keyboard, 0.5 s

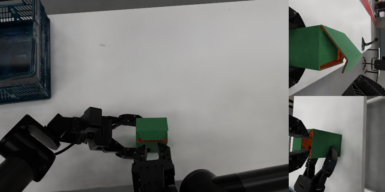R 18 743 176, 0 79 61, -99 7 -9, 25. L 4 862 240, 92 39 2, 2 0 -100, 65. Camera 905, 0 92 39, 100 0 0

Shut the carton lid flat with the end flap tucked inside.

R> d1 r14 w13 k9 q34 l23 x1 L> x15
